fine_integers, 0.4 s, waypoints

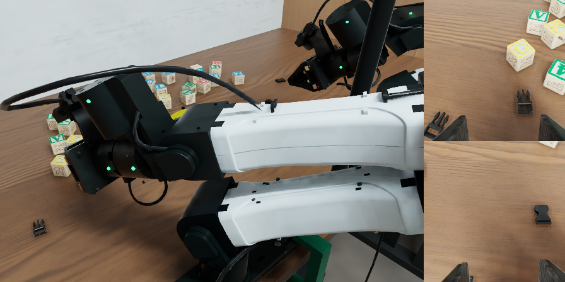R 212 -170 131, 83 4 -56, 10 -99 8, 38. L 238 326 134, 88 15 -45, 18 -98 1, 39. Camera -212 458 456, 62 -54 -56, -65 -76 0
21235,-16950,13091,27461,1914,14722,3763,23832,32589,13439,-25910,-2393,-16061,3868

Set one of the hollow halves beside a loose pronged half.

20433,-13433,14096,28758,-1551,11638,3689,24994,35270,13882,-28616,174,-12672,3722
